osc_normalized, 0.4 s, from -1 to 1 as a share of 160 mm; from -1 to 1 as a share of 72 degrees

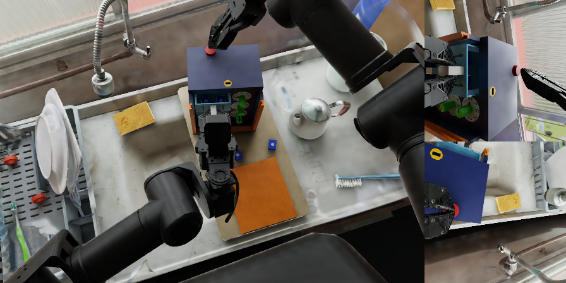R 615 -129 246, 5 50 -87, 100 -9 0, 0. L 467 -87 180, 85 -21 -48, -24 -97 0, 14. Camera 151 12 874, 33 -10 -94, -29 -96 0

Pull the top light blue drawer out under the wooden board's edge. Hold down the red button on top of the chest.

[0.000, 0.009, 0.261, 0.003, -0.003, 0.002, 1.00, -0.170, 0.038, -0.006, 0.000, 0.000, 0.000, 1.00]
